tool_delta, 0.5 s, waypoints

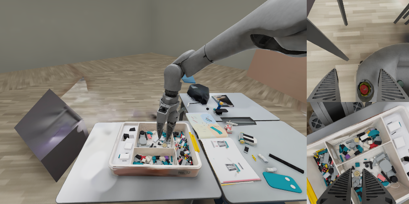R 55 478 456, -9 99 -8, -90 -5 44, 30. L -238 797 165, 1 94 35, 100 0 -2, 119. Base. Camera 590, 0 51 86, 100 0 0

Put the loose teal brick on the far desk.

R506505555499500496501 L500500500500500500499 B500500500
